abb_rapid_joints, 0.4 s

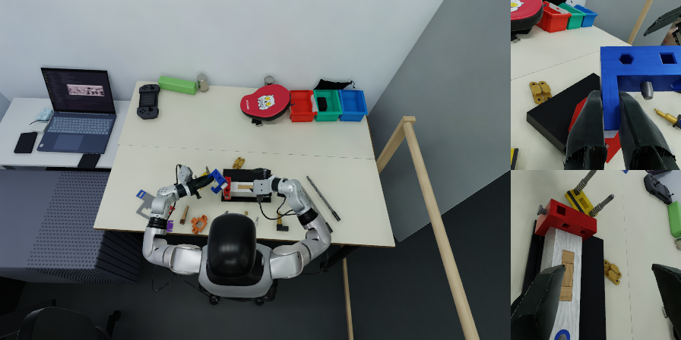R joints -35 -46 22 -17 4 17 57, 320 -36 168, 37 78 -49, 79 1 62, 65. L joints -16 48 -1 -4 -54 34 -49, 324 122 163, 53 -84 -12, -78 -53 32, 10. Camera -155 -40 1126, 48 0 -88, 3 -100 2
T_ROB_R: MoveAbsJ [-34.8,-45.8,21.7,-17.3,4.0,16.6,56.6], vmax, fine, tool0;
T_ROB_R: g_MoveTo 64.8;
T_ROB_L: MoveAbsJ [-16.5,48.3,-1.0,-4.0,-53.9,33.9,-49.4], vmax, fine, tool0;
T_ROB_L: g_MoveTo 9.8;

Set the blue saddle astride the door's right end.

T_ROB_R: MoveAbsJ [-40.2,-47.3,24.5,-15.0,-1.1,6.0,59.0], vmax, fine, tool0;
T_ROB_R: g_MoveTo 63.7;
T_ROB_L: MoveAbsJ [-24.2,39.0,-8.9,1.2,-52.1,29.0,-55.2], vmax, fine, tool0;
T_ROB_L: g_MoveTo 0.0;
